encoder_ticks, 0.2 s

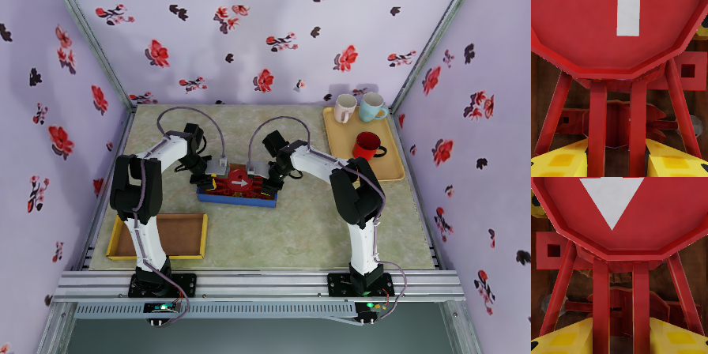R joints 35 117 84 -42 -19 -47, 328 -10 42, 1 41 -91, 100 -9 -3, 29. L joints -10 113 78 -54 24 84, 347 172 40, -4 -40 -91, -100 8 1, 29. Camera -174 2 949, 51 -1 -86, -1 -100 1
2443,3380,3005,1568,1831,1514,29,1929,3329,2937,1438,2319,3000,29

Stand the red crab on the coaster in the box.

2435,3377,2982,1600,1837,1509,18,1938,3335,2930,1455,2328,3011,19
